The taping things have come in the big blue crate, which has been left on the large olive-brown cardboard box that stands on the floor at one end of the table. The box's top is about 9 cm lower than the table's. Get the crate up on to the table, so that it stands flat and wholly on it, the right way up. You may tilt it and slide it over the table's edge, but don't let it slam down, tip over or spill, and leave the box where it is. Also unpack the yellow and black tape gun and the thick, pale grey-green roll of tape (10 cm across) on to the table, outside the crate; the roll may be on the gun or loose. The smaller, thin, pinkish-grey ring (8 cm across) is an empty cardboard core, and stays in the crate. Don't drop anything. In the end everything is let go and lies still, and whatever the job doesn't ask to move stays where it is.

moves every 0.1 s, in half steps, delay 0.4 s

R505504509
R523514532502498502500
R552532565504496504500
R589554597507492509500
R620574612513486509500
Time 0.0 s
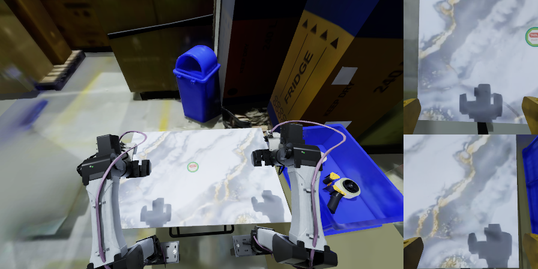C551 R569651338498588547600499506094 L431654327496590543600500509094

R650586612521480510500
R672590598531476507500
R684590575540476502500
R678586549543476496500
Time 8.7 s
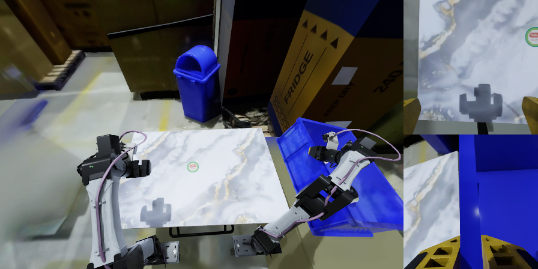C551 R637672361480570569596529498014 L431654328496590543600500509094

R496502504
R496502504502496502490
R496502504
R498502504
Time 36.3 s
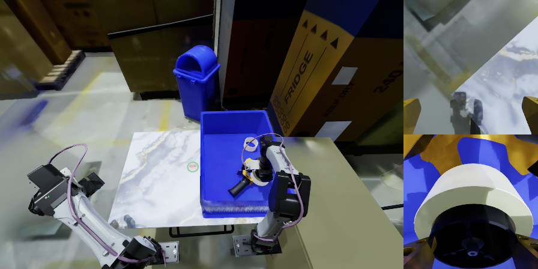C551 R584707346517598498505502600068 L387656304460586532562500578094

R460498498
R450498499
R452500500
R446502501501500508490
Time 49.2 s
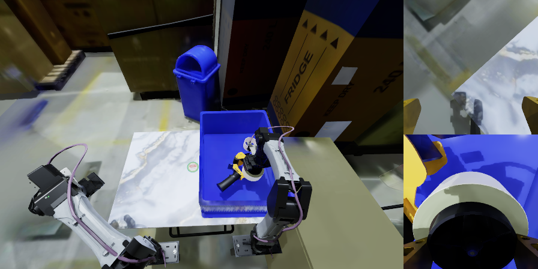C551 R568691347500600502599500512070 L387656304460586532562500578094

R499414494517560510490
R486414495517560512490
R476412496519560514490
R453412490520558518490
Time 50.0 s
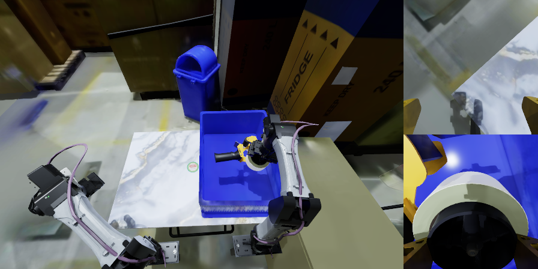C551 R567664348499598519591509459070 L387656304460586532562500578094

R442460497514530519490
R442460503516528520490
R437456504520528520490
R425450503522528522490
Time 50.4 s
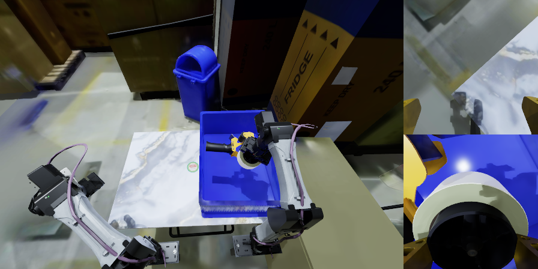C551 R554656344493597524583519447070 L387656304460586532562500578094

R439452508524522518490
R439452510524522518490
R435454510522520518490
R423454511524520518490
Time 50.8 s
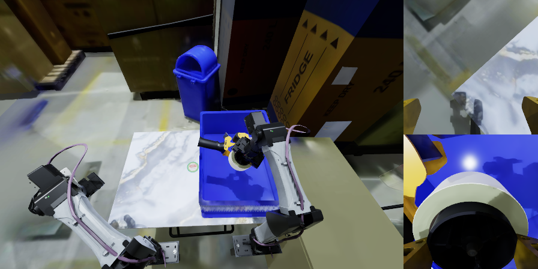C551 R544653340488596525575525439070 L387656304460586532562500578094

R434458514523516516490
R436464516523514516490
R432466520523512514490
R418468518523508514490
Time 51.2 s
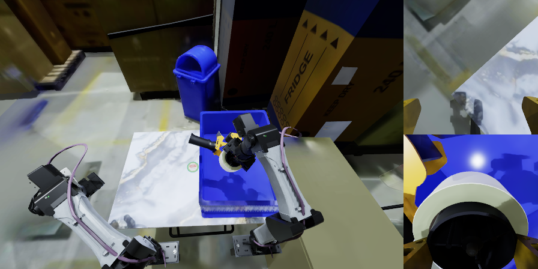C551 R531648336482594528570532436070 L387656304460586532562500578094

R427468525525506514490
R423476529521504514490
R417486532519500512490
R403486531521496512490
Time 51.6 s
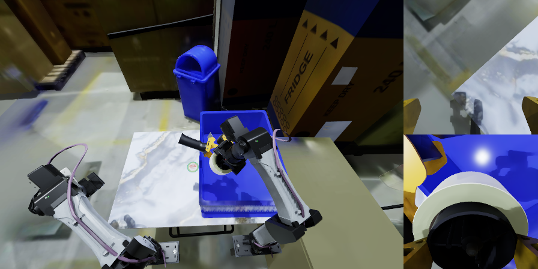C551 R521646331478593529568536436070 L387656304460586532562500578094

R415486532521496512490
R413484532521496514490
R409482532521494514490
R395484526521492514490
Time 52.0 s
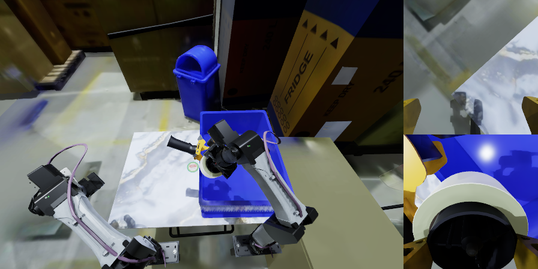C551 R510645327474593527571537440070 L387656304460586532562500578094

R407486528521492514490
R405488525519492514490
R403486525519492514490
R390486520519490516490
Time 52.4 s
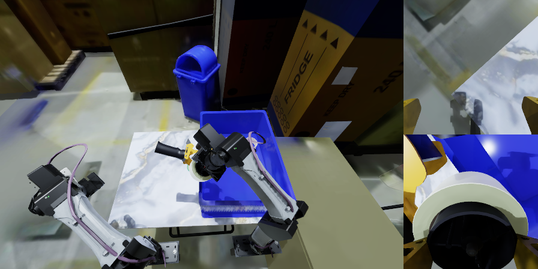C551 R501646325471593525574538444070 L387656304460586532562500578094

R408490520519492514490
R412508516513494509490
R414518518511496507490
R402528515508496505490
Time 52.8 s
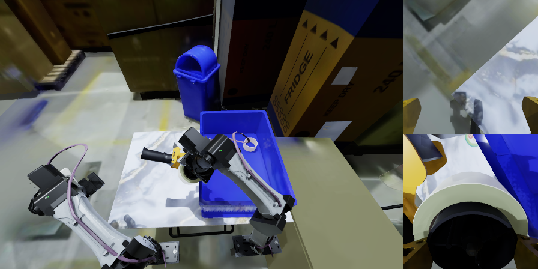C551 R490646323468592522578539452070 L387656304460586532562500578094

R418522518509498507490
R436538518506504501490
R456550520502510496490
R458570520501512490490
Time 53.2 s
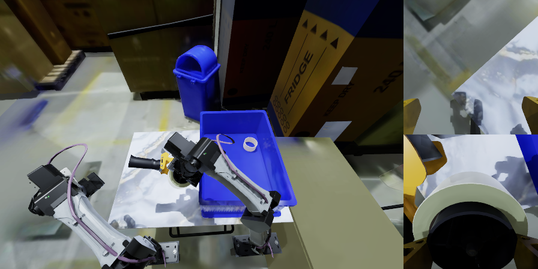C551 R480650319468593518582537457070 L387656304460586532562500578094

R460566522501512492490
R460578522501512488490
R462580525501514488490
R464588523499514486490
